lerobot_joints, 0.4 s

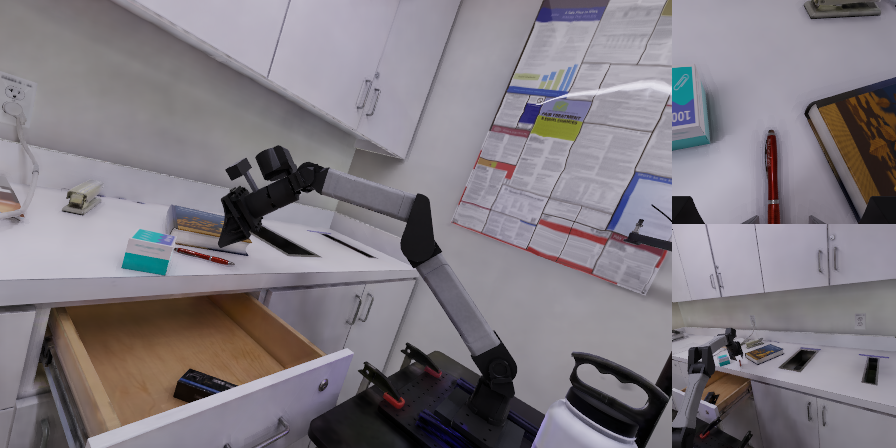R joints 24 142 141 -42 -7 -22, 569 259 58, 61 41 -67, 69 -70 20, 40. Camera -37 708 259, 59 -80 -12, -74 -59 31
{"j1.pos": 24.1, "j2.pos": 142.1, "j3.pos": 141.4, "j4.pos": -42.2, "j5.pos": -7.0, "j6.pos": -22.3, "grip.pos": 54}

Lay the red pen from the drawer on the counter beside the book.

{"j1.pos": 23.7, "j2.pos": 139.0, "j3.pos": 139.8, "j4.pos": -42.7, "j5.pos": -8.2, "j6.pos": -23.1, "grip.pos": 56}
